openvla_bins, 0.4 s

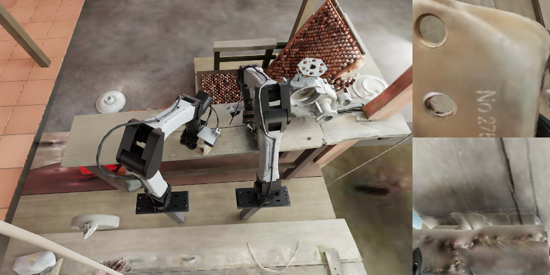R 217 -66 958, 29 73 62, 26 -68 68, 98. L -47 9 907, 2 47 88, -38 82 -43, 79. Camera 876, -2 -46 -89

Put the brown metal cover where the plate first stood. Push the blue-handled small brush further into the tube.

127 100 114 154 120 142 255 137 125 130 128 128 128 102
